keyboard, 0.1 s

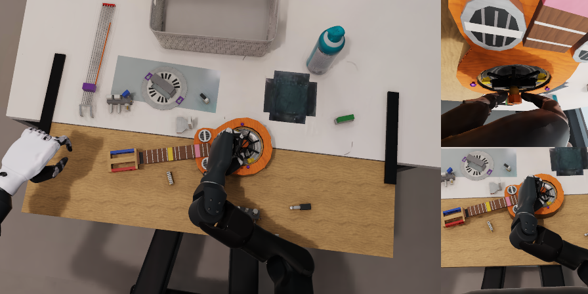R 59 967 205, 65 70 29, -37 -3 93, 17, tips -16 96 167, -15 140 177, -33 104 137, -39 104 115, -53 104 115. L -345 863 158, 52 85 -3, 45 -25 85, 20, tips 42 110 147, 41 159 145, 50 116 106, 63 116 91, 86 113 82. Camera 1038, 0 98 20, 100 0 0

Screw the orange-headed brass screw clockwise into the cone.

R> d1 r1 w1 x17 L> z3
